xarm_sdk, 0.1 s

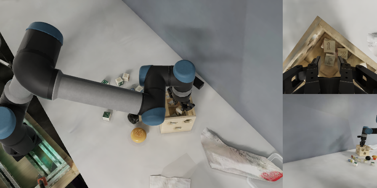R 576 -466 123, 12 1 -99, -6 -100 -2, 35. Camera 56 -717 1089, 39 36 -85, 68 -73 0
arm.set_servo_cartesian([576.2, -466.3, 123.4, -179.1, -6.8, -3.4])
arm.set_gripper_position(348)

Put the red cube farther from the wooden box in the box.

arm.set_servo_cartesian([573.3, -466.6, 156.2, -179.6, -2.9, -3.4])
arm.set_gripper_position(347)
